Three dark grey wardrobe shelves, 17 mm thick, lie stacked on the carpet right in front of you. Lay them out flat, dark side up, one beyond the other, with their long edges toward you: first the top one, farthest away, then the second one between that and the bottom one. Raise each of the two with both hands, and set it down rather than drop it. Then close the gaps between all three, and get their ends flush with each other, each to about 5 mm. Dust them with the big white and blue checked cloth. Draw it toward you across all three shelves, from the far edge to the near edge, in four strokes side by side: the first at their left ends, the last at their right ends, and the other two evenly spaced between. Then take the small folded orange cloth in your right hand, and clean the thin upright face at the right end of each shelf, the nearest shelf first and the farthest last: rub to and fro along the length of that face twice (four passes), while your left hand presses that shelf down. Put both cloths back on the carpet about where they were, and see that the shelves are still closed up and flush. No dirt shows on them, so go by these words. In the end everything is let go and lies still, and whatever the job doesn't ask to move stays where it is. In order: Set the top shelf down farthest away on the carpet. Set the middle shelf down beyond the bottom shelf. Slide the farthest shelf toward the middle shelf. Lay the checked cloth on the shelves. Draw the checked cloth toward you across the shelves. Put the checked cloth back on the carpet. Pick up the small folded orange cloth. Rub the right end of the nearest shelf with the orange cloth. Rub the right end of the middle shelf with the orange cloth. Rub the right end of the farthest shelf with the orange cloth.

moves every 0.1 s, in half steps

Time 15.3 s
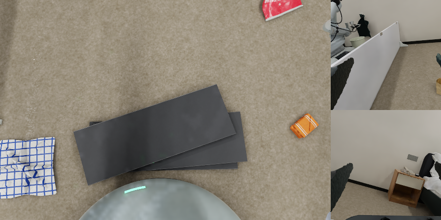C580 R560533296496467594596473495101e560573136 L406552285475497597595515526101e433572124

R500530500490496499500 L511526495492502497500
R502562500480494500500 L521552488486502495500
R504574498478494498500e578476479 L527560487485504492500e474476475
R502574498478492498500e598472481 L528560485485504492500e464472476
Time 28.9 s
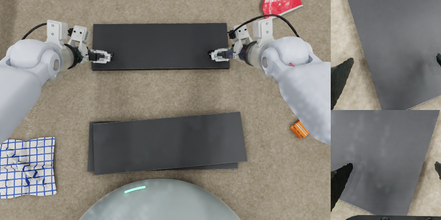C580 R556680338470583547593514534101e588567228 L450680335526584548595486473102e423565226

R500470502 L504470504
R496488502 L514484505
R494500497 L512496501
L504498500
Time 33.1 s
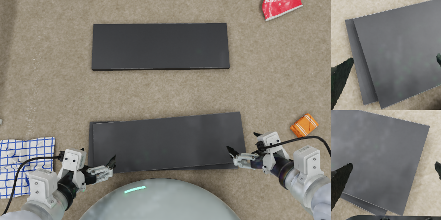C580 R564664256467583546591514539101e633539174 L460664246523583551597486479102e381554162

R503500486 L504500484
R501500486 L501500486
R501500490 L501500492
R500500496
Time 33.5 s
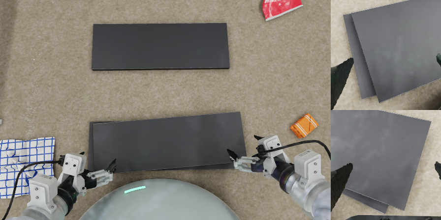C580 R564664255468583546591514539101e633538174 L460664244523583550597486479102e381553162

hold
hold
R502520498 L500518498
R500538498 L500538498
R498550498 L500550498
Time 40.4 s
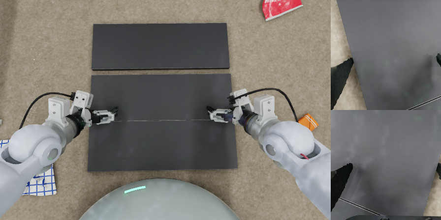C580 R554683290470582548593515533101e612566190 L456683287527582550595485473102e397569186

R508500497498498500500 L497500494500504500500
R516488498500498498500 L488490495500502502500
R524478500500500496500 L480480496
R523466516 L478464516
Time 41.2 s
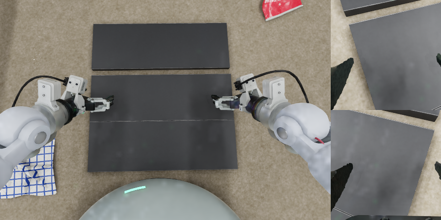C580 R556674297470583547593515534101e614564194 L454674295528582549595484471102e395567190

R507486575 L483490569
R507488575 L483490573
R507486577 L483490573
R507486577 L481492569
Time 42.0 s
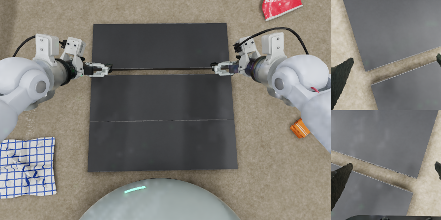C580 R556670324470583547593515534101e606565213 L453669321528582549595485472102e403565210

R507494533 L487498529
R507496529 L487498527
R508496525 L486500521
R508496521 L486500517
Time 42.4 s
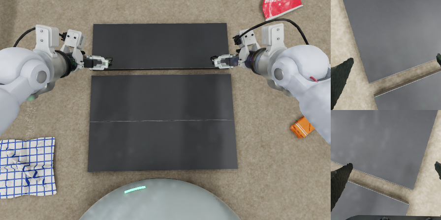C580 R555669328470583547593515534101e604564217 L453669325528582549595485472102e405564214

R508496519e502486522 L487500515
R508498519e502486524 L489498515e500486522
R514498519 L488498517e500484522
R512498517 L484498517
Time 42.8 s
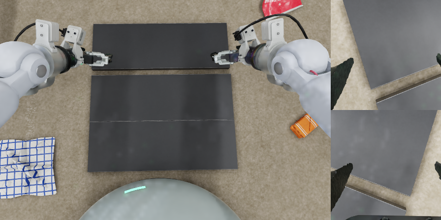C580 R556668331470583547593515534101e604563220 L453668328528583549595485472102e406562217

R507498511 L485500509
R508498505 L492502503
R508500503 L490500503
R508500503 L492500503
R508500503 L492500503
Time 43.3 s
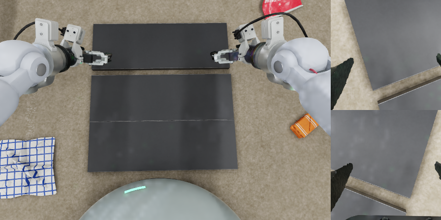C580 R555668332470583547593515534101e603562220 L452668328528583549595485472102e406562217

R508498503 L492500501
R506498503 L494500501
L496500502
hold
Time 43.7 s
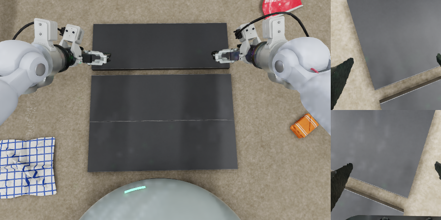C580 R556668332470583547593514533101e603562221 L452668328527583549595485472102e406562217

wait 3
R498520500 L500520502
R498540502 L502540502
R494554497 L500552496
R496552496 L496552496
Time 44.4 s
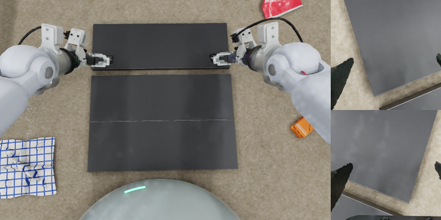C580 R556674332470583548593514533101e599564222 L452674329528582550595485472102e411563219

R498544496 L494544497
R496536498 L496536498
R494526499 L498526498
R492518499 L502520496
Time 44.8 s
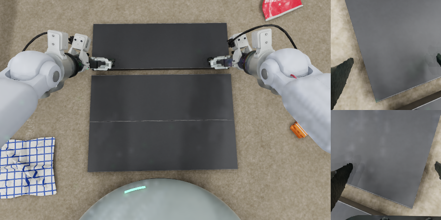C580 R556682332471583548593514533101e594566225 L452682329527583550595486473102e417565222

R488510499 L510512497
R484506498 L514508497
R478502498500498504500 L518502498
R476500498 L520500498500500496500
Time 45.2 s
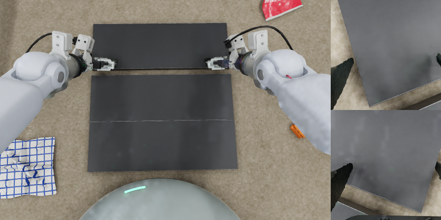C580 R553683332470583547593515533101e592567225 L454683330527582550595486473102e418566222

R478498496500500504500 L523500494
R475498494499500506500 L525502490
R477498486 L526502484498502496500
R478498478 L526500476499502494500
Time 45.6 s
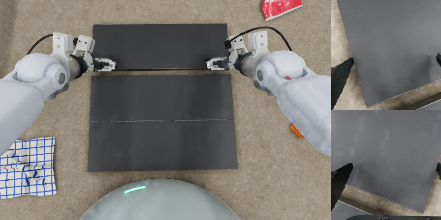C580 R553683331470583548593516533101e593567224 L455683329527582550595485473102e418566221

R478500476 L527500474498502496500
R478500476 L526500476
R480500478 L528500481498504496500
R478500480 L528500481499504494500
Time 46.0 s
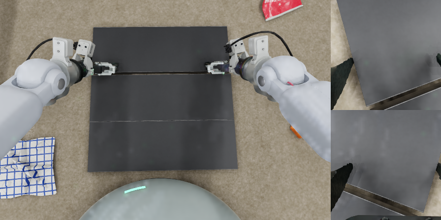C580 R553683328470582548593516533101e595567222 L455683326527582550595485473102e415567219

R478500480 L526500478498504496500
R478500482 L526500482
R477500486 L525498486
R477500488 L525498488
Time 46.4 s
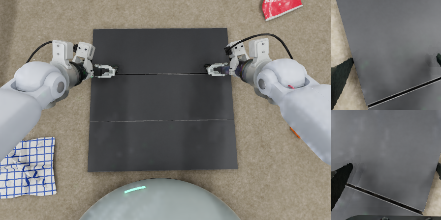C580 R553682326470583548593515533101e597567220 L455683324527582550595485473102e414567217

R477500490 L525498492
R477500492 L527498495
R477500492 L527498495
R479500492 L525498494
R478500494 L525500494
R478500494 L525500494
R478500494 L525498494
R478500494 L525498494
R478500494 L525500494
R478500494 L525500494
R478500494 L525498494
R478500494 L525498494
R478500494 L525500494
R479500490 L525498494
R479500488 L525498494498504496500
R483502488500500504500 L521500494
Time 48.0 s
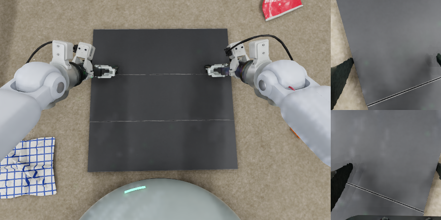C580 R553682326470582548593516532101e597567219 L455683323527583550595485473102e413567217

R487502491 L517500494
R499502492500498500500 L505500494500502500500
R511502491498498498500 L491500493
R519488494498498496500 L484486494500502502500
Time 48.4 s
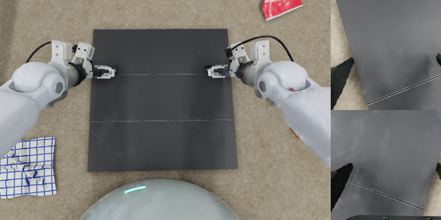C580 R554682325470583547593516533101e599567218 L454682323528583549595485472102e412566216

R524474496 L478474496
R529452487 L475454486
R529438473 L474438473
R528446461500502498500 L472446457500496502500
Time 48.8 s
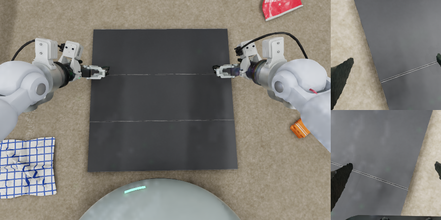C580 R559673321471583547594514532101e607563213 L448673319526583549595486473102e402563210

R525460454 L475458449500492502500
R521472454 L479472448500492500500
R520482456498502496493 L473482447500486502493
R518488458497502494493 L465490442500480504493
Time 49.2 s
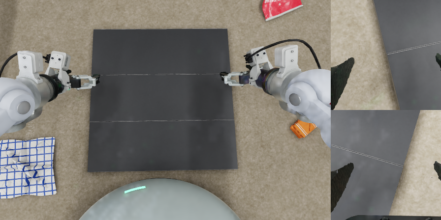C580 R563667313473584547594513531098e615559206 L442668308520584551598488482098e393562199

R512492457496502496495e530474485 L470494441500480502494
R516492459496502496494e531470489 L465492442500478502493
R518494456494502495495 L461492442500476502495
R514492457496502496500 L465494442500478502500e476486454
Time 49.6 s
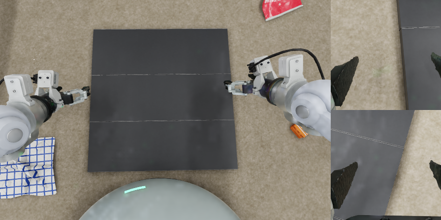C580 R565666305475586545595512529091e620555203 L436667297511584553599489497091e389561188

R516492457496502496495 L464494440500478504494e478486456
R516492455496502496495 L462494438500478504495
R518492460496502496500 L466496438498478502500
R516494457496502496494e525470492 L463494442500478504494
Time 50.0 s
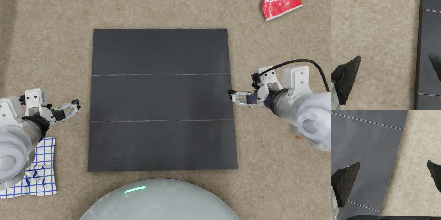C580 R567664297478588543596510528086e624552198 L429667285501585553599491514086e385559179

R516492457496504496495e525466494 L461494442500476504495
R516492457497502494500 L462496440498478502500
R514490459496502496495 L461494442500478504494
R515494453494502495495 L457494442500476504495e494492453
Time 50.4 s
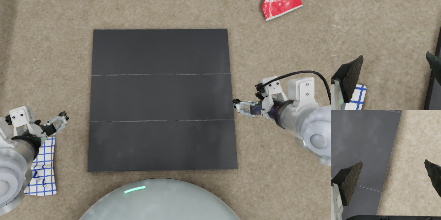C580 R570662288482589541597508525079e629546196 L420666271488585552594493532079e383556170

R516492457496502496500 L466496440498478502500e498492456
R516492457496502496494 L459494442500476504494
R518492458497504494495 L458494440500476504494
R516492459496504496500e517470496 L462496438498478504500
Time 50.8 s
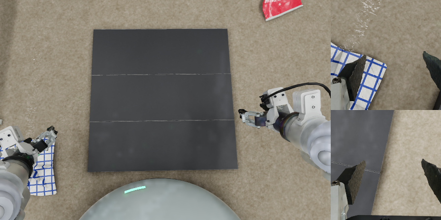C580 R572661280486591539597505523073e631542193 L414665260479585549588495546074e382555163

R512492459496502496495e518468498 L459494442500478504494
R518492458497502494495 L460494440500476504495
R514490459496502496500 L460496440498478504500
R516494455494502495494 L461494442498478504494
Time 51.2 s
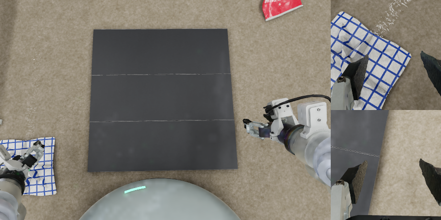C580 R575659271489592537598503521068e634536192 L405664247468584543578497562068e381551156

R516492459496502496495 L461494444500478504495e499488468
R513494465 L467496451500482502500e501490470
R511496471498502498500 L473498463498486502500
R510498475496502496500 L477496472498488504500
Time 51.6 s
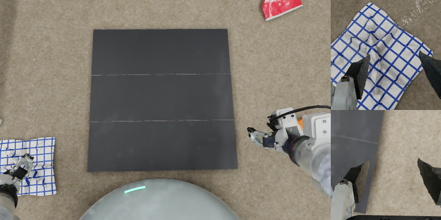C580 R577658265491593535598502519064e636532190 L400663238462584538570499571064e381549151

R510498481 L480496478500490502500
R508498483 L484498478500492502500
R510498485 L484498482500494502500
R507500487498502498500 L485498485500494502500
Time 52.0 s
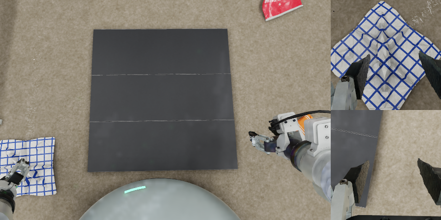C580 R577657262492593535598501519064e637530190 L397663234460584536566499575064e380548150

R509500489 L485498487
R507500489 L487498487500496502500
R509498489 L487498487500494502500
R507500491 L489498491
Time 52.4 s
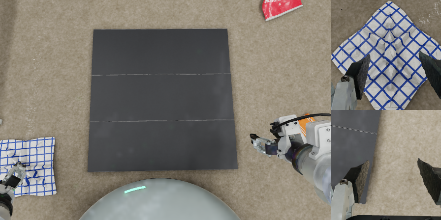C580 R578657261492594534598501519064e637530190 L396663231458584535563500577064e380547149

R507500495 L492498495
R506502499 L494498497
R506502499 L494498499
R504502498 L494500499
R504502498 L494500499
R504500498 L494500499
R504500498 L494500499
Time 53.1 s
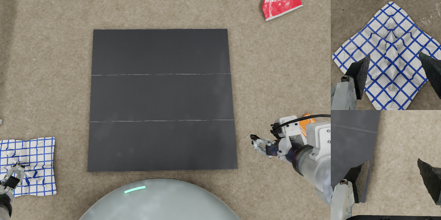C580 R578657260493594534598501519064e637529189 L395663231458584535563500578064e380547149

hold
hold
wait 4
L502526502
L505552507
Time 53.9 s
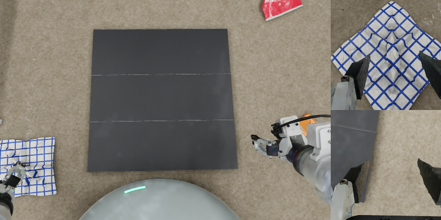C580 R579657260493594534598501518064e637529189 L395666231457584535563500578064e381549149

L506562503498502500500
L500558498
L498548496
L501542494
